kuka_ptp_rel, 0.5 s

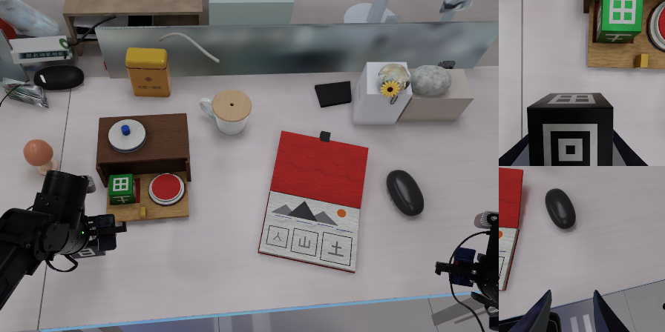R joints -38 55 51 -49 -18 -22, 233 -430 170, 63 -14 -77, -21 -98 0, 39. L joints -11 84 64 -50 -6 -18, 322 245 106, 35 3 -94, 8 -100 0, 58. Camera 30 15 865, 49 -9 -86, -7 -100 7

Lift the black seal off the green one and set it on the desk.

R: GRIP(40.2)
L: PTP_REL {A1 3.94, A2 -12.54, A3 -12.71, A4 0.43, A5 0.78, A6 1.65}
L: GRIP(16.5)
